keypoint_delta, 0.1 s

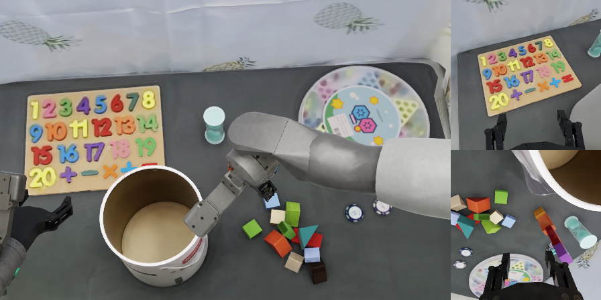R 45 946 327, -1 99 17, -73 -12 67, 50. L -319 953 298, 13 61 78, 99 0 -17, 72. Camera 1149, 0 92 38, 100 0 0

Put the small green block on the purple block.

R510521479502498524490499493
